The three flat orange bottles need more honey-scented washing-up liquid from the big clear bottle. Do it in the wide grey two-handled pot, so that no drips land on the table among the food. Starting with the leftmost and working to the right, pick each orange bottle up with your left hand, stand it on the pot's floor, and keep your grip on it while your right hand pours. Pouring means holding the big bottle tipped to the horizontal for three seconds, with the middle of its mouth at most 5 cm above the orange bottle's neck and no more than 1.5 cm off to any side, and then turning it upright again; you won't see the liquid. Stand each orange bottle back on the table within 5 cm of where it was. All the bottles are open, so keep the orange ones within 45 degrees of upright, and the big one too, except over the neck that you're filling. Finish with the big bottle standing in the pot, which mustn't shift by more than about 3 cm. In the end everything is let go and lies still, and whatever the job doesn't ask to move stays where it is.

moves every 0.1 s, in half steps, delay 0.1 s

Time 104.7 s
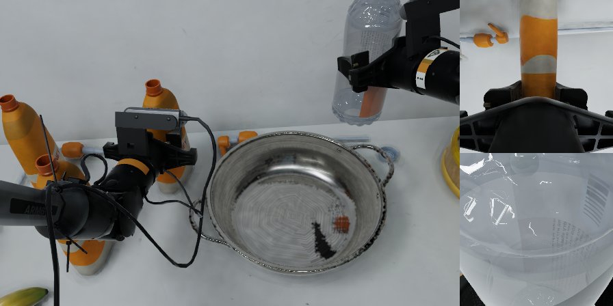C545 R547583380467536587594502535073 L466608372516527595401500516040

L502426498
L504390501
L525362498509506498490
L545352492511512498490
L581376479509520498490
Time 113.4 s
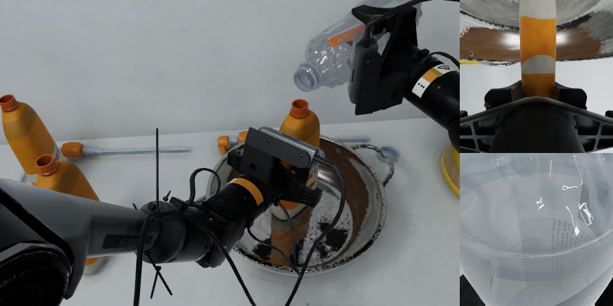C545 R542572377459502591494400500073 L521607354558525577420500560039

hold
hold
hold
hold
hold
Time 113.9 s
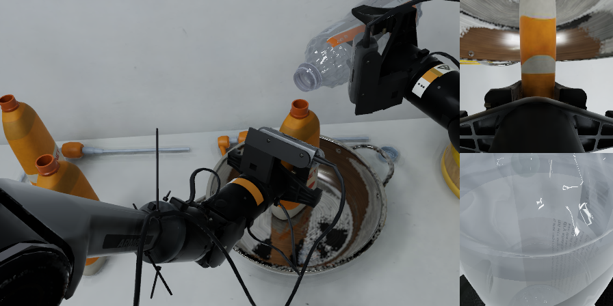C545 R542572377459502591494400500073 L521607354558525577420500560039

hold
R500510500494500507490
R500520498486500515490
R501538496475500527490
R499556496465500535490
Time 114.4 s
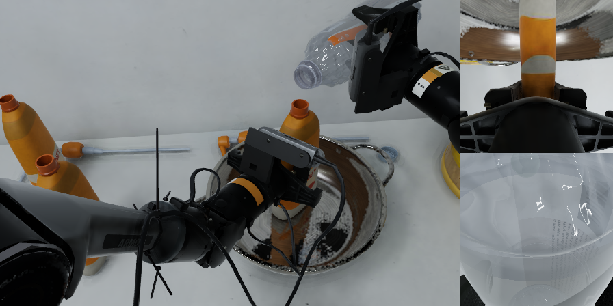C545 R542573377459503591502400505073 L521607354558525577420500560039

R494576490455500545490
R491590486447500552490
R484598480444500557490
R477596474444500559490
R475580476454502551490
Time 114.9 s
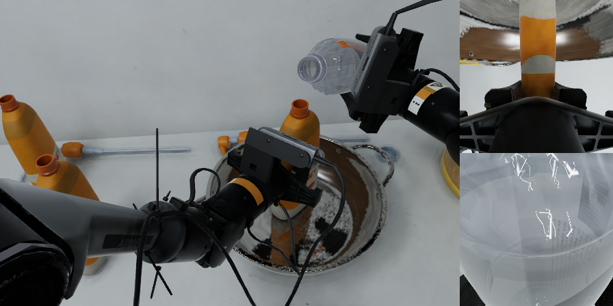C545 R542586375458517589537414535073 L521607354558525577420500560039

R477564476465504543490
R478544481476504533490
R479530483481506529490
R484512488486506526490
R488500489489506522490
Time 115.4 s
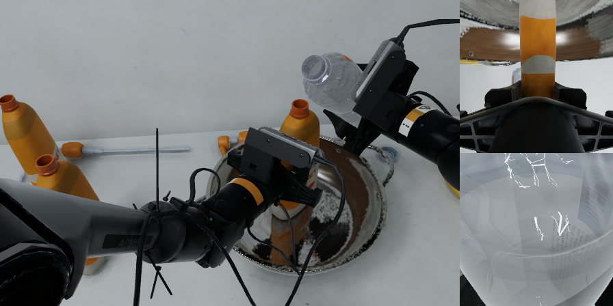C545 R539593372457522588558432546073 L521607354558525577420500560039

R494486492489506522490
R497476495489508522490
R502464500488508524490
R505456505488510524490
R510456510487512528490
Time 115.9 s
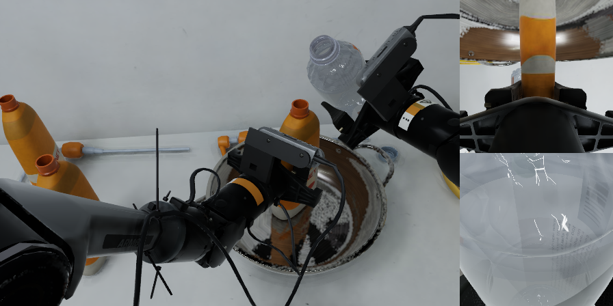C545 R539589372459523588570446546073 L521607354558525577420500560039

R515460516485514529490
R525472524479518536490
R540482534474522541490
R542496532472522543490
R537506529470520542490
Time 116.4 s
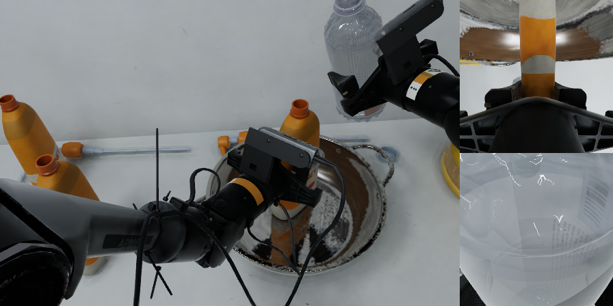C545 R545582377466526590587472541073 L521607354558525577420500560039

R520518519469514536490 L500482500
R510524510471510530490 L500464500
R502522502476506523490 L498430502
R498518500480504516490 L495392505
R495514495488500509490 L476362515505492497490
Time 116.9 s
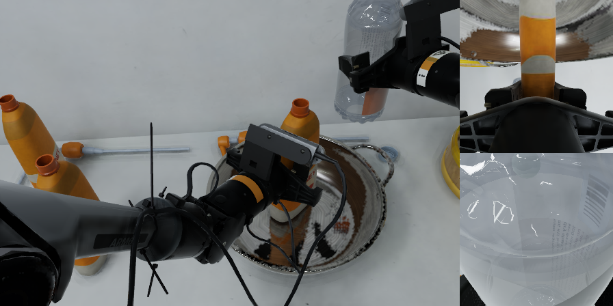C545 R547583379467533588594499535073 L520605353557532576420501560039

R492512492493500503490 L457340525511486496490
R476510472496496499490 L421356539513474495490
R457510453498494498490 L388380550513462497490
R431510423498490500490 L364416557511454496490
R409506403498486498490 L351442558509450498490
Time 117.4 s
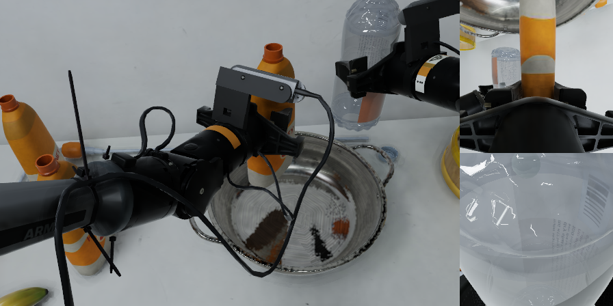C545 R543584374465536587593501537073 L505585359543530585411500545039

R401500393500484500490 L345458557509450498490
R399498393502482500490 L344462557510448500490
R415504407502484500490 L353466553512450501490
R429514422502486498490 L359470550514452501490
R454538449502492498490 L391498539514462501490
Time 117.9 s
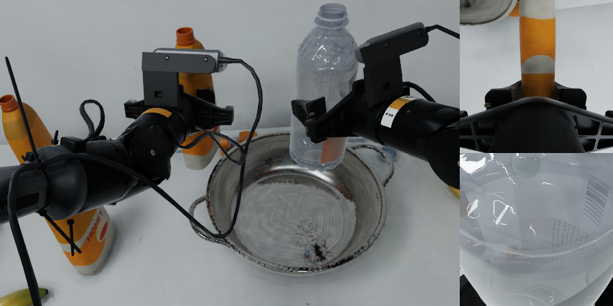C545 R522585352454536581588502548073 L474585369510530595400501510038

R474558469 L417528530512472503490
R487576485 L450554519510484502490
R492594492 L475566513510492502490
R495598493 L487560511512498501490
R495594493 L491550510512498501490
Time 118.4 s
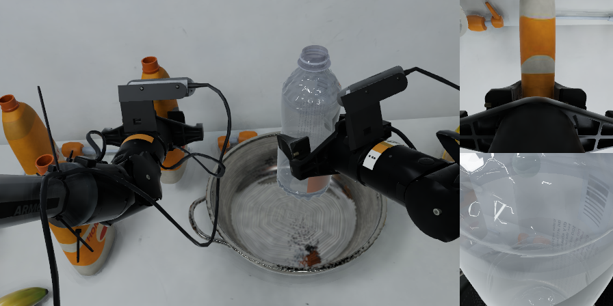C545 R521599350455536582588501548073 L466604371500532595400500500038

R494570492 L493524511514500501490
R492548492 L495502511514500501490
R494532492 L496494509512500501490
R494526492 L496496507508500502490
R494524490 L494496507
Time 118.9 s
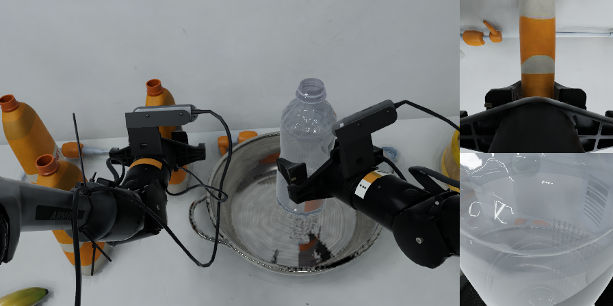C545 R521606350455535582588502548073 L466608372500527596400500500038

R494524488 L495498505
R494522488 L495498505
R494520488 L497498505
R494518488 L495496505
R496518489 L495496505
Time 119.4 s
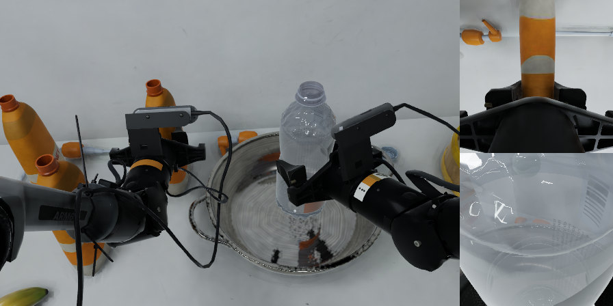C545 R521607350455534582588502548073 L466608372500526596400500500038

R496518489 L495496505
R496514491 L497498503
R497508495 L497498503
R497502497 L495498503
L495498503
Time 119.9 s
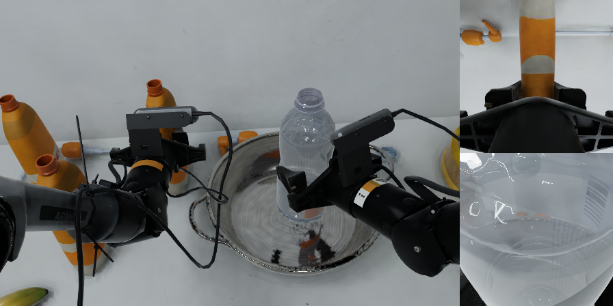C545 R521609349454536582587501548073 L466608372500526597400500501038

L497498503
L498498502
L498498502
L498498502
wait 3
R500502500500498500528 L500498500500500500532
R500504500500498500528 L500498500500500500532
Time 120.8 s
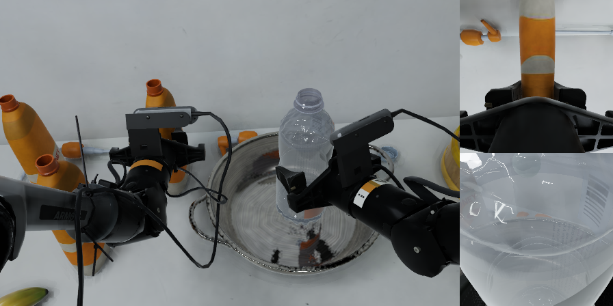C545 R520608349454535581587501549087 L466608372500526597400499500053

R500504500500500500522 L500498500500500500526
R502510498 L502498500500500500506
R511510486495500497500 L504494484
R521504472493500496500 L505488468
R535492446493500496500 L502478439
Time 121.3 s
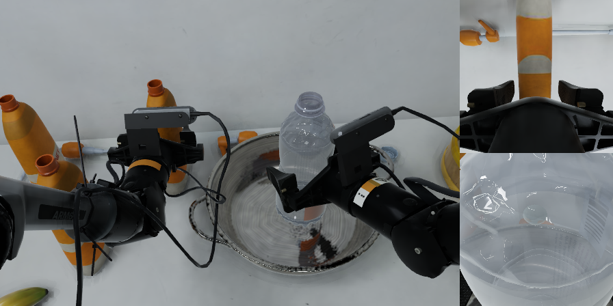C545 R521606348453532582587501550100 L465608371499526597400499500069

R544482426493500496500 L505468415
R550478415493502496500 L504462400
R553476412493502496500 L503460398
R546488426491502496500 L503466416
R536498442491500494500 L501474434
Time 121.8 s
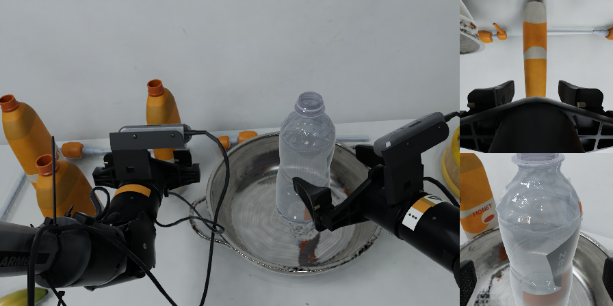C545 R529596333452530583587501550100 L465600353500526597400499500069

R523512464491500494500 L501486461
R515522481489500493500 L501494478
R509526490489502493500 L501496488
R506526491489502493500 L500498492
R506524491491500494500 L502498492
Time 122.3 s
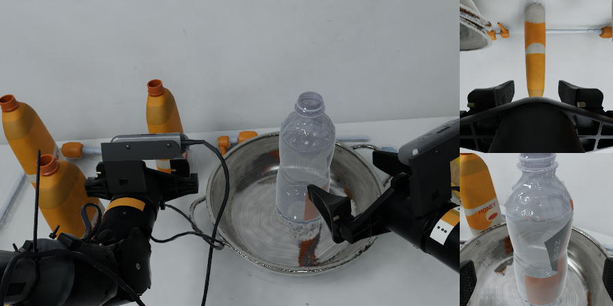C545 R531595330452531582587501550100 L465599349499525597400499500069

R508522492491500496500 L502498492
R508518494493500496500 L501498494
R503512495 L501498496
R502506498
hold
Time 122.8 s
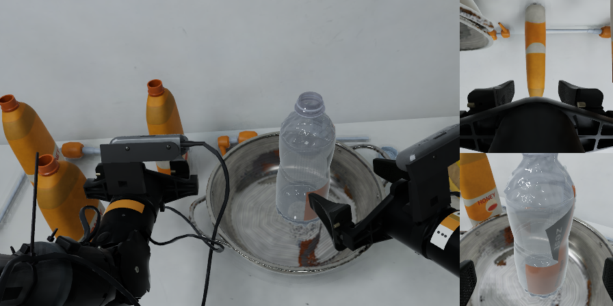C545 R532597329453535581587501550100 L466598348500525597400499500069

hold
hold
hold
hold
hold
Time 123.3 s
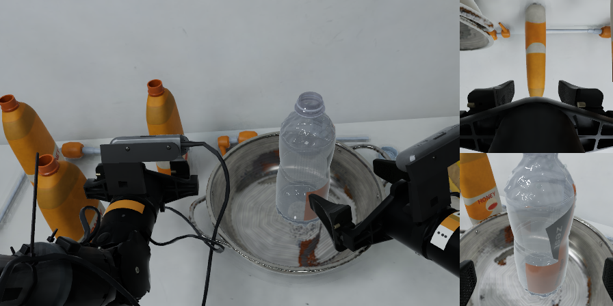C545 R532597329453535581587501550100 L466598348500525597400499500069

hold
hold
hold
hold
hold
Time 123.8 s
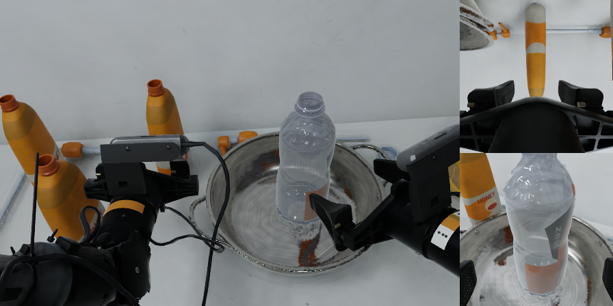C545 R532597329453535581587501550100 L466598348500525597400499500069

hold
hold
hold
hold
hold
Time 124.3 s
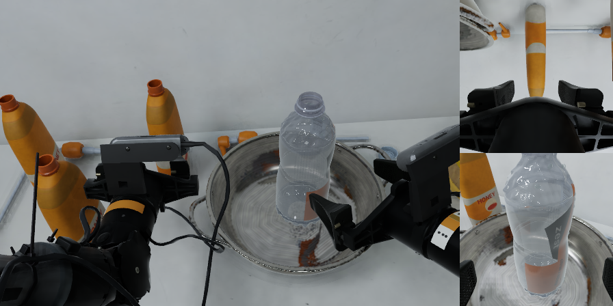C545 R532597329453535581587501550100 L466598348500525597400499500069

done
